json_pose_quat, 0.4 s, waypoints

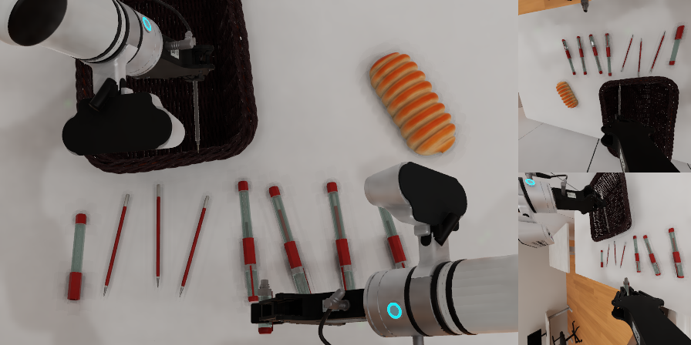R 214 1 139, -1 71 -70, 2 -70 -71, 13. L 475 87 137, 24 -28 -93, 0 96 -29, 3. Camera 150 -2 848, 28 2 -96, 2 -100 -1
{"right": {"position": [0.214, 0.001, 0.139], "rotation": [0.386, -0.922, -0.009, 0.002], "gripper": 0.013}, "left": {"position": [0.475, 0.087, 0.137], "rotation": [0.121, -0.017, 0.982, -0.145], "gripper": 0.003}}

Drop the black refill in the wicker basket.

{"right": {"gripper": 0.000}, "left": {"position": [0.517, 0.114, 0.121], "rotation": [0.167, -0.006, 0.985, -0.040], "gripper": 0.000}}
